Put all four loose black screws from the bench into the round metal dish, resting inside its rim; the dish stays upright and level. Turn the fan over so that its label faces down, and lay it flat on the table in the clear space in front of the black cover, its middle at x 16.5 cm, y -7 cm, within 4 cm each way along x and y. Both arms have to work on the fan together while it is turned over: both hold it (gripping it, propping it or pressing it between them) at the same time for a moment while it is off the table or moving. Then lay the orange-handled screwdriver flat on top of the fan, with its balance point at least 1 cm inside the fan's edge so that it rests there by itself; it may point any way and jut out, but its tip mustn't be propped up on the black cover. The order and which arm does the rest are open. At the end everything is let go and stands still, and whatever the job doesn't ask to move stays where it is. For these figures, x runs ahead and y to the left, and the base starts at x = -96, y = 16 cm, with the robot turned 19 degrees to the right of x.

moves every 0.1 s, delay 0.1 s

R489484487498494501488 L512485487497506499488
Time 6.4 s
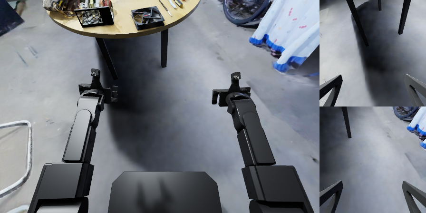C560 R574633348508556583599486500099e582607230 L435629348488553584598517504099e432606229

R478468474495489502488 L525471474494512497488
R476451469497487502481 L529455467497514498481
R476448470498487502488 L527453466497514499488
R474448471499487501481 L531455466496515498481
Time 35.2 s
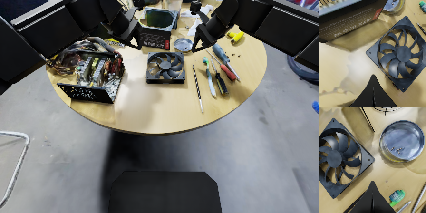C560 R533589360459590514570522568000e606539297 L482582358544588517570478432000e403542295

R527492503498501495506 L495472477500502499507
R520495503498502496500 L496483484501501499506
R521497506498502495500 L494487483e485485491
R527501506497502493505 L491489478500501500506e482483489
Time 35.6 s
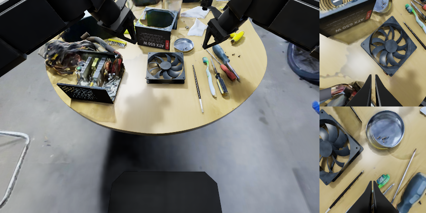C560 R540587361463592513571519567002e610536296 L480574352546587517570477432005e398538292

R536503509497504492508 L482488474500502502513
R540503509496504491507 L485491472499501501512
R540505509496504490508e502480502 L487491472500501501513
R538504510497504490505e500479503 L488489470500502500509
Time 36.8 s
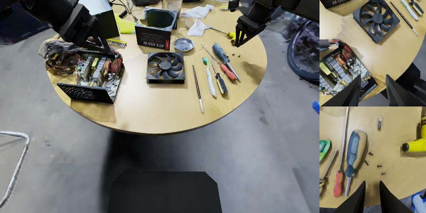C560 R576589367496600502581502559025e610522297 L464561327545588517570478432039e379525274

R512503504499502497500 L502500499e500489501
R505505503e492489506 L499503499
R502508502e491489507 L500505499
R505508502499500497500 L501504499
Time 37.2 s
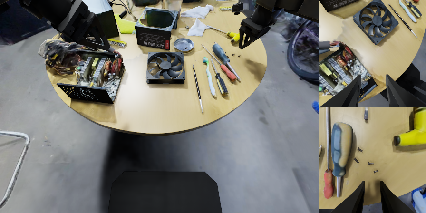C560 R579591367497600501582502558025e610521298 L465559328545587518569478431039e379523274

R503508503 L501504499
R499509502 L501502500
R497510502 Le500491501
R497513500e490498507 Le500490500
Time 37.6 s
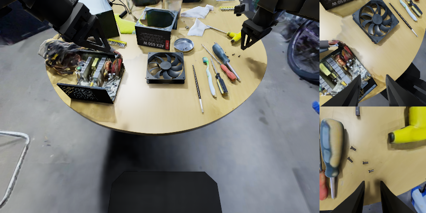C560 R581593368498600501582501557025e609519298 L465561327546587516569476432039e379523274

R497512500e490496507 L498497502
R498505500499499497500 L498497502
R496497505 L499498501
R495497504
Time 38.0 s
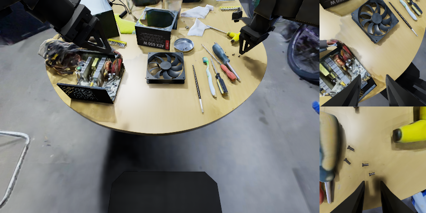C560 R582596367499600500582501557025e607519299 L465561327545588516569477431039e379521274

R495500502
R495500502
R496499502
R499499502
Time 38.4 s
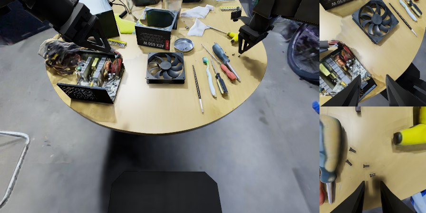C560 R580596368500600500582500558025e607519300 L465561327545588517569477431039e379521274

hold
hold
hold
hold
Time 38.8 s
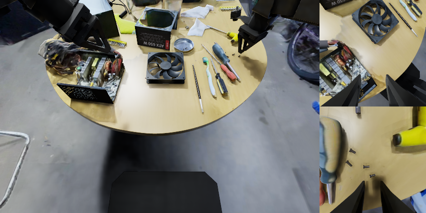C560 R581596368500600500582500557025e606519300 L465561327545588517569477431039e379521274

hold
R500504499
R501509498
R501513498
R501515497
R500516496
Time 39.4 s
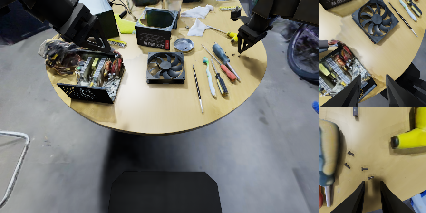C560 R581598369500600502582499557025e606519300 L465561327545588517569477431039e379521274

R500512495
R501511496
R501512497e495501503
R500512496e495501503
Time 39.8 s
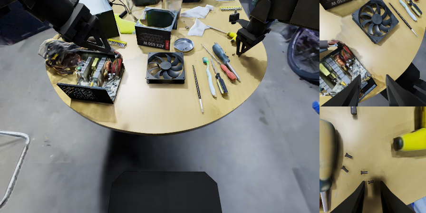C560 R581600369500600502582499557025e605520301 L465561327545588517569477431039e379521274

R500508496
R500505498
R500504498
R500504498
R500504498
R500504498
R500504498
R500503498
R500503498
R500503499
R500503498
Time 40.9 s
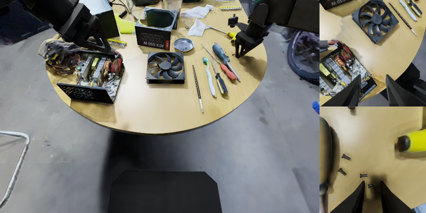C560 R581602368500600501582499557026e604520301 L465561327545588517569477431039e379521274

R500503498
R500503498
R500503498
R500503498
R500502498
R500502498
R500501498499500500474
R500500498499500500474
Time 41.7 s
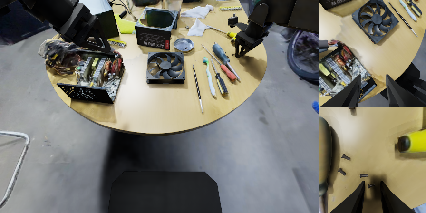C560 R581602368500600501582500558019e604520301 L465561327545588517569477431039e379521274

R502501498499500500487
R501500498499500500490
R502497498499500500490
R501494498500500500490
R501486499
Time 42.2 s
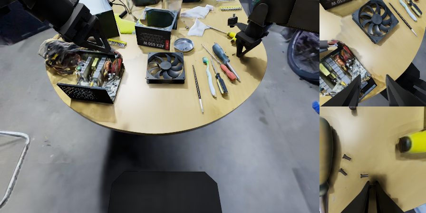C560 R581602368500600501582500557010e604520301 L465561327545588517569477431039e379521274

R500479500
R495463503501500503490
R494450505503502505490
R484463510505502507490
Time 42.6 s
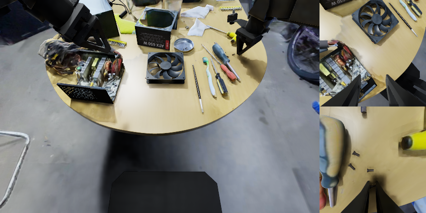C560 R579594368499600499582501557010e604517301 L465561327545588517569477431039e379521274

R471481512505502509490
R463496510503502509490e487500508
R457500510503500509490e483502511
R460498512503500507490
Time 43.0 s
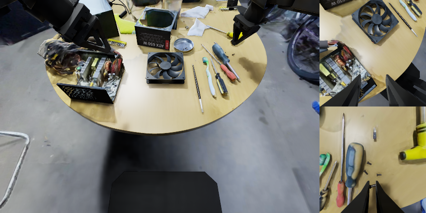C560 R569590372488599505584508554010e603515302 L465561327545588517569477431039e379521274

R464499512503502507490
R466500512503502508490
R462497512503502509490
R462496514503502509490
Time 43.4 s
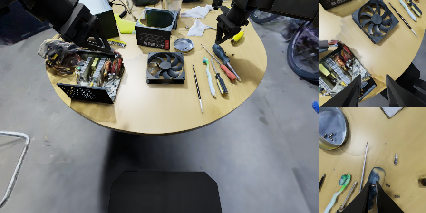C560 R553593376478597509584514552010e596518306 L465561327545588517569477431039e379521274

R462496513503502509490
R463498513504503509490
R464497512503502508490e485514506
R477496507501501505490e491510503
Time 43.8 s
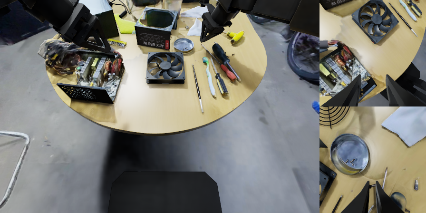C560 R539594381468594514584521551010e589522309 L465561327545588517569477431039e379521274

R479496508502502506490
R481495510503502506490
R479495509502502506490
R483495505501501504490
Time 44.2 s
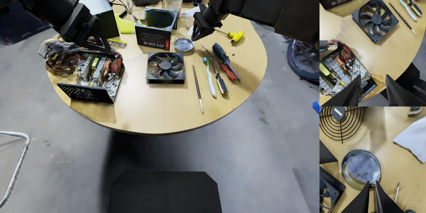C560 R533594383464592516583524550010e585525310 L465561327545588517569477431039e379521274

R488498504
R492500505
R492502504
R491501504500500502490
